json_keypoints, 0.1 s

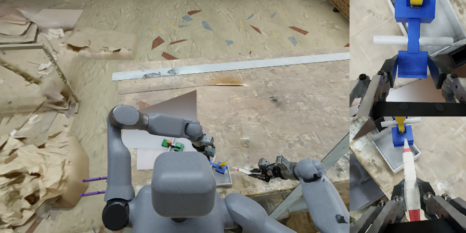R 220 -392 150, 23 46 -86, 90 -44 1, 20. L 314 -187 68, -20 -39 -90, -90 44 1, 46. Camera -113 31 1141, 57 -2 -82, 0 -100 2
{"right": {"points": [191.6, -447.1, 253.1, 201.7, -383.4, 149.9, 237.7, -401.3, 150.2]}, "left": {"points": [337.6, -140.4, 176.2, 284.2, -172.2, 68.4, 343.5, -201.2, 67.8]}}

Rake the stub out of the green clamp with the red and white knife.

{"right": {"points": [191.6, -447.2, 253.1, 210.9, -388.0, 150.1, 228.8, -396.9, 150.2]}, "left": {"points": [339.5, -140.4, 177.7, 307.1, -182.8, 69.7, 325.1, -191.6, 69.6]}}
